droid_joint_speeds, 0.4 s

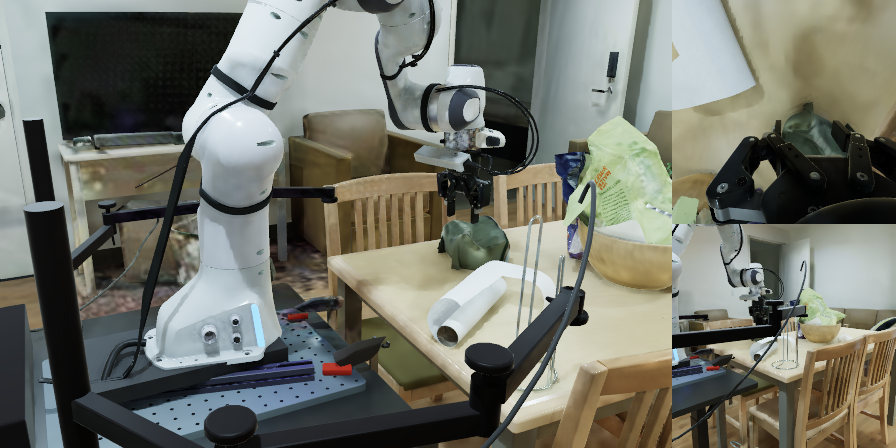R joints 0 28 17 -113 -14 144 14, 604 186 148, 7 2 -100, -21 98 0, 67. Camera -256 -889 571, 42 85 -31, 90 -44 0

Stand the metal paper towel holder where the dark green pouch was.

[-0.31, -0.50, 0.03, -0.27, 0.33, -0.21, -0.49, 0.44]
